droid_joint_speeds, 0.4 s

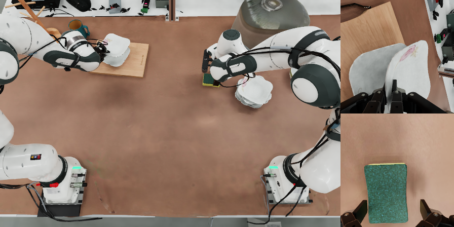R joints 34 28 -4 -120 3 149 -52, 507 -239 28, 2 -1 -100, 99 -17 2, 88. L joints 4 28 -19 -118 -133 168 67, 641 373 90, 63 -39 -67, 55 -40 74, 10. Camera -92 7 1032, 36 1 -93, 0 -100 -1

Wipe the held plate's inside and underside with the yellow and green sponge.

[0.71, -0.36, -0.50, -0.35, -0.97, -0.02, 1.54, 0.00, -0.06, 0.05, 0.09, -0.01, -0.08, -0.08, 0.09, 1.00]
